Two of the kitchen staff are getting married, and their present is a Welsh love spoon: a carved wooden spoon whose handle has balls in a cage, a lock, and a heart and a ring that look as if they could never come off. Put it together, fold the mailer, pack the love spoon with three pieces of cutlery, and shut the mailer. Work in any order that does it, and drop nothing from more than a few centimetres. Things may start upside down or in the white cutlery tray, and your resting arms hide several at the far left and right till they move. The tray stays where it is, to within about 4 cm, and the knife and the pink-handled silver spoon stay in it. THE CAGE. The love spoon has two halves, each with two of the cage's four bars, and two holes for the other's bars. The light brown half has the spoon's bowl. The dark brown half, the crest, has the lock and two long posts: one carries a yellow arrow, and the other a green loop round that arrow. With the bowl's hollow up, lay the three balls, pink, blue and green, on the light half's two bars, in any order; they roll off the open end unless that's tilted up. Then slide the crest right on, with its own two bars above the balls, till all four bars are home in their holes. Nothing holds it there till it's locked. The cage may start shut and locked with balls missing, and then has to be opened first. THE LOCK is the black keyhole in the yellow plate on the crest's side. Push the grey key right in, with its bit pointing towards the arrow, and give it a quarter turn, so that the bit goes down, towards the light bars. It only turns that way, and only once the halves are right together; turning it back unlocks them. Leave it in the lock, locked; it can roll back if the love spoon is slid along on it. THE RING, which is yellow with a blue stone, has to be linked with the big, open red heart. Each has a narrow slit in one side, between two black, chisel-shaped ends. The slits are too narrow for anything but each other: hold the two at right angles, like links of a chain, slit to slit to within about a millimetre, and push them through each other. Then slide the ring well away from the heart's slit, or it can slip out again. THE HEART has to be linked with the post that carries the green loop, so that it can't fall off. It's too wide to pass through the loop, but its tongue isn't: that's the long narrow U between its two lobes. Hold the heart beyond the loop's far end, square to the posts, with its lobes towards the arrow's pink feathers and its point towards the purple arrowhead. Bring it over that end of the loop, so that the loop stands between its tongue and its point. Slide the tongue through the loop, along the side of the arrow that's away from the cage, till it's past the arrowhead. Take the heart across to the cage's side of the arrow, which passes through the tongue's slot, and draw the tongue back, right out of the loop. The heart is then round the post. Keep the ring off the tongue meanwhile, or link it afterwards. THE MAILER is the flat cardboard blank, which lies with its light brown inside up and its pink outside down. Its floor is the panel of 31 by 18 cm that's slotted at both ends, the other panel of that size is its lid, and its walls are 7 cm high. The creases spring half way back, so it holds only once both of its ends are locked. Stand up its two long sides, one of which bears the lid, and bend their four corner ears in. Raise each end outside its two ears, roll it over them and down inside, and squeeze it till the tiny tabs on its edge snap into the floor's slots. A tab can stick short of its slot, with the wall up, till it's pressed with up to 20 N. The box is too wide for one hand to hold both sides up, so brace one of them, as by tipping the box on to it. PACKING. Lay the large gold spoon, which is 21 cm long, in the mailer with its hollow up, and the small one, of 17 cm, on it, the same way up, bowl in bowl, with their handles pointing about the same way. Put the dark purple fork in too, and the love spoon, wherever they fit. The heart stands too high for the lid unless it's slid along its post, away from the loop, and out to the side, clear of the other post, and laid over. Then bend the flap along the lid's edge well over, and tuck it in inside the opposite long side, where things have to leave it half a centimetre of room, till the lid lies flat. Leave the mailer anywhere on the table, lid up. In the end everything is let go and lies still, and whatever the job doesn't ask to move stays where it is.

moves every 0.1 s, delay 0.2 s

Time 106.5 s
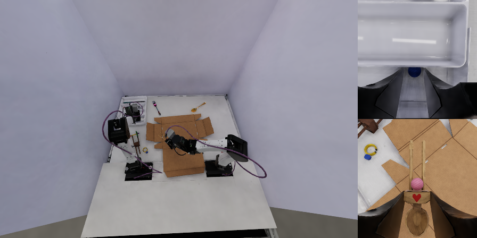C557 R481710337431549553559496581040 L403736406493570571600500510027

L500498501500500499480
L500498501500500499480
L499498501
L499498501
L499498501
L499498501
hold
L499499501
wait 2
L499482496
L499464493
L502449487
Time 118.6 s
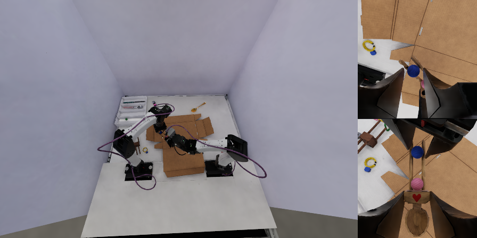C557 R479706340430541559563497578040 L466703352482596521591508540032

hold
hold
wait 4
L500485499
L500470497
L501456497
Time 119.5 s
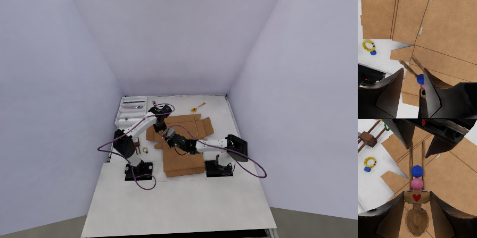C557 R479706340430541559563497578040 L466703352482596521591508540033

L487468504503502500500
L471488509503503502500
L457505514503504504500
L451508519506505503506
L454507525510507502506
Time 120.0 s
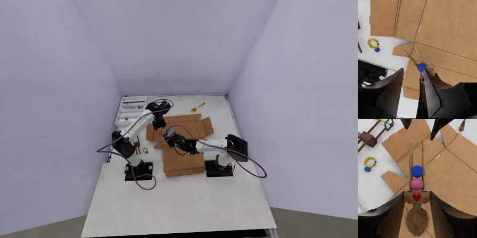C557 R479706340430541559563497578040 L463694353483596523592506540033

L457508529512509501500
L470505526511508501500
L470505528511508501500
L470506529512509501500
L462508530512509501500
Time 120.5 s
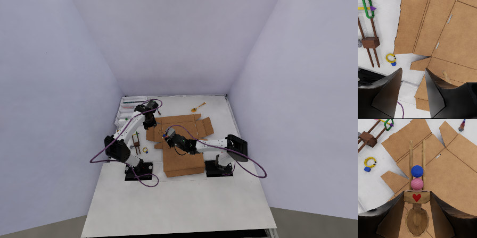C557 R479706340430541559563497578040 L447698358482594528592506538038

L470504525511507501500
L472503527512508501505
L472504529512509501505
L465508530513509501500
L470504526511507500500
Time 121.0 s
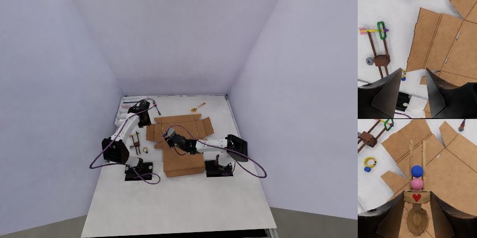C557 R479706340430541559563497578040 L435701364482592535594505534041

L471503528512508501500
L471501530513509501500
L463505532514509501500
L469503527512507501500
L470503529512508501500
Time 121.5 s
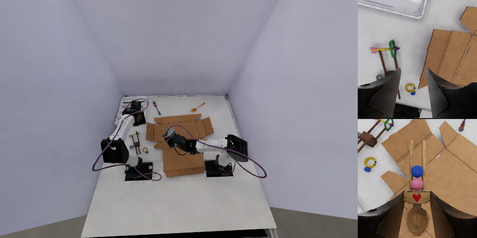C557 R479706340430541559563497578040 L423705370484590542595503530043

L470504531513510502500
L463509533513510502500
L469510526510507502500
L470508529511508502500
L470507531512509502500
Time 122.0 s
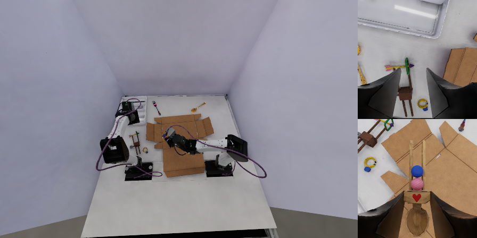C557 R479706340430541559563497578040 L409708376485585550596501527043

L462508533513510502500
L467507526511507503500
L468506527511508503500
L469504530513509503500
L461506533513510503500
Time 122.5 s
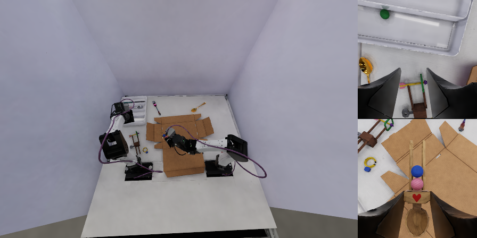C557 R479706340430541559563497578040 L397713382487582555597500523043

L466503528512507503500
L465498531514508504500
L467491535516509505500
L463490538517508505500
L462491534515507505500
